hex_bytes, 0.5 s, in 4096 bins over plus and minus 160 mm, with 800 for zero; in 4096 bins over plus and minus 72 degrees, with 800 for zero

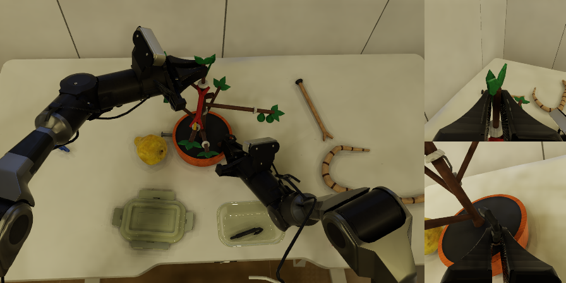R 60 793 450, -50 27 82, 84 37 40, 7. L -8 572 488, 88 17 43, 44 -2 -90, 9. Camera 855, 2 86 50, 100 -3 0

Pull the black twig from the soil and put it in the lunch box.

87180179C7C87AA7DDFD9800800800800800800F93
